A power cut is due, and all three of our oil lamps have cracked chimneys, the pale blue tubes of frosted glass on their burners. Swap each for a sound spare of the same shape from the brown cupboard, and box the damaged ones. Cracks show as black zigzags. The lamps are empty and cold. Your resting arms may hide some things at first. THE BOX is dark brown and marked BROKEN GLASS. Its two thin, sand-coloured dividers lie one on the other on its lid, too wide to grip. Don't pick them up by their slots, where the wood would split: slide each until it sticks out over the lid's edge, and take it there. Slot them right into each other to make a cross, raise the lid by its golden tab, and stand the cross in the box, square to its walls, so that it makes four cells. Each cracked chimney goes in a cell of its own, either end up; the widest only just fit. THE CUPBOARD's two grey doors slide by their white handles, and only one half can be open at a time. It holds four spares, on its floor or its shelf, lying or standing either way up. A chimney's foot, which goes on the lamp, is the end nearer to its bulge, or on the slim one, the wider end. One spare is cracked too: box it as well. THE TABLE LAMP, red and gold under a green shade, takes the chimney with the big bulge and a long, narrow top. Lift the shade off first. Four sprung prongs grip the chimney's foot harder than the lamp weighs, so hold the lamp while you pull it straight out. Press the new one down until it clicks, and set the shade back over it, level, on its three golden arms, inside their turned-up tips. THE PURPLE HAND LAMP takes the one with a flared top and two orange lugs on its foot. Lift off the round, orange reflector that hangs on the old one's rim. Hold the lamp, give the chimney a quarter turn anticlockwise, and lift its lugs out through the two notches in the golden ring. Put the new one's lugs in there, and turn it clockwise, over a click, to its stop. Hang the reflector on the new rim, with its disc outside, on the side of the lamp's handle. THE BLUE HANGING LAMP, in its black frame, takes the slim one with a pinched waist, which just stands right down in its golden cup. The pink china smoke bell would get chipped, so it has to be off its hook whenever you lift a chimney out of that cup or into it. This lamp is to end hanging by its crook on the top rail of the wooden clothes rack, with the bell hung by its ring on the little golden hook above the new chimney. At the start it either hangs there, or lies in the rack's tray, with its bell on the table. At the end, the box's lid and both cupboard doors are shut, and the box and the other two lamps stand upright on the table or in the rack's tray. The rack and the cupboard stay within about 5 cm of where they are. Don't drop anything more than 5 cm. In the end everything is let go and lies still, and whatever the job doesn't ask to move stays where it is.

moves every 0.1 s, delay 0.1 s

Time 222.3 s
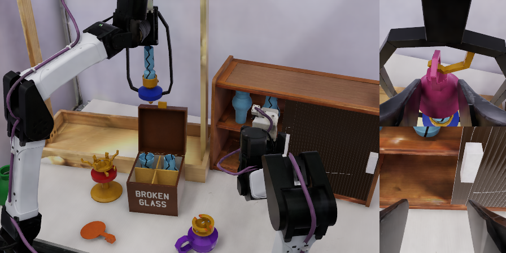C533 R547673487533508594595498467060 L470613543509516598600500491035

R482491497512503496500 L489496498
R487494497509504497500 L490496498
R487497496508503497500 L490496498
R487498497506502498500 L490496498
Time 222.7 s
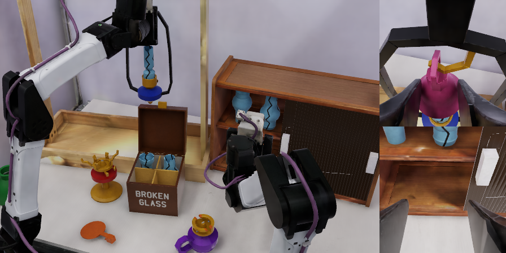C533 R541670485534497594594499466060 L469613543509516598600500491035

R489500497505501498500 L491497498
R490502498504501498500 L493497498
R490503498503501498500 L498498497
R489505498502500498500 L501500498
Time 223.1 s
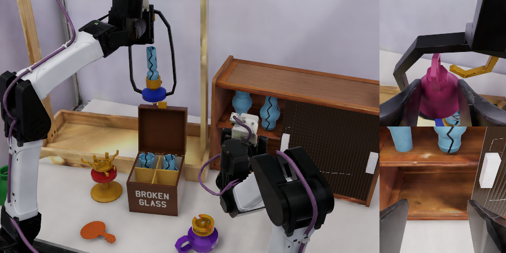C533 R539669484536492593593501464060 L466612543508516598600500492035

R490505498502500497500 L502501499
R492505499 L502501500
R494507501
R496507501
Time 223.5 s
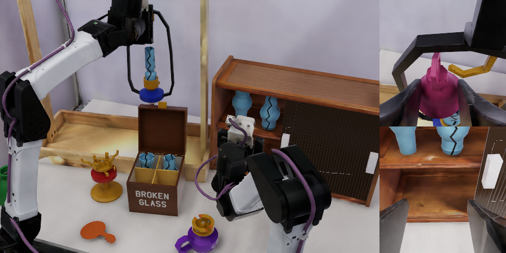C533 R537668484537488592593501463060 L466612542508516598600501492035

R496508502
R495509502498499498500
R495509502497499498500
R495509501497499498500
